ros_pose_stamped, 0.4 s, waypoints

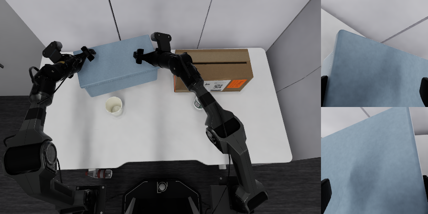R 550 61 207, 58 56 -60, 25 -81 -53, 100. L 527 313 220, 73 -18 -66, 28 -80 53, 100. Camera 70 18 892, 34 -1 -94, -2 -100 1
right_pose: {position: {x: 0.5495, y: 0.0610, z: 0.2071}, orientation: {x: -0.893, y: -0.026, z: -0.332, w: 0.304}}
right_gripper: {position: 0.0998}
left_pose: {position: {x: 0.5274, y: 0.3134, z: 0.2201}, orientation: {x: 0.879, y: 0.243, z: 0.356, w: 0.203}}
left_gripper: {position: 0.0998}

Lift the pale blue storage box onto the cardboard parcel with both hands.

right_pose: {position: {x: 0.5119, y: 0.0339, z: 0.3469}, orientation: {x: -0.868, y: 0.009, z: -0.381, w: 0.318}}
left_pose: {position: {x: 0.5348, y: 0.2158, z: 0.3639}, orientation: {x: 0.880, y: 0.155, z: 0.369, w: 0.255}}
